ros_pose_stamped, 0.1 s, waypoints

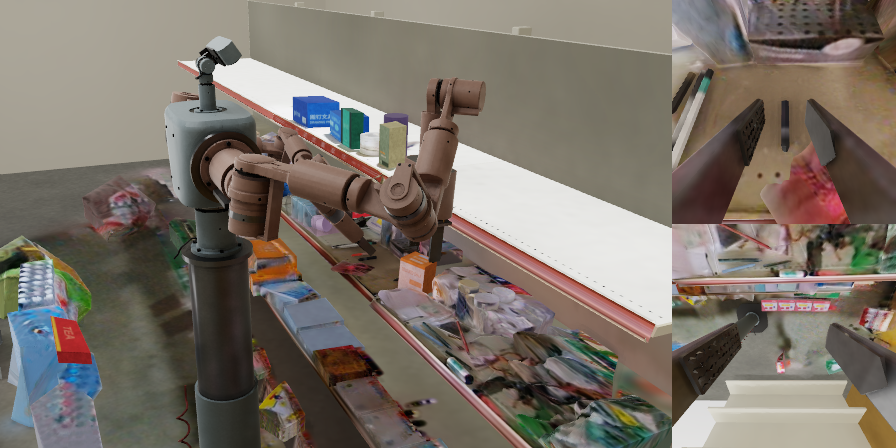R 336 -489 312, -2 0 -100, -1 -100 0, 82. L 505 158 43, 67 0 -75, 0 -100 0, 39. Camera -335 -1656 852, 35 87 -34, 93 -37 0
right_pose: {position: {x: 0.3364, y: -0.4885, z: 0.3120}, orientation: {x: -1.000, y: 0.004, z: 0.010, w: 0.002}}
right_gripper: {position: 0.0817}
left_pose: {position: {x: 0.5052, y: 0.1575, z: 0.0434}, orientation: {x: -0.934, y: 0.002, z: -0.357, w: 0.002}}
left_gripper: {position: 0.0391}

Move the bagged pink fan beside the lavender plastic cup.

right_pose: {position: {x: 0.3364, y: -0.4888, z: 0.3118}, orientation: {x: -1.000, y: 0.004, z: 0.010, w: 0.002}}
left_pose: {position: {x: 0.5061, y: 0.1571, z: 0.0575}, orientation: {x: -0.934, y: 0.005, z: -0.357, w: 0.000}}
left_gripper: {position: 0.0571}
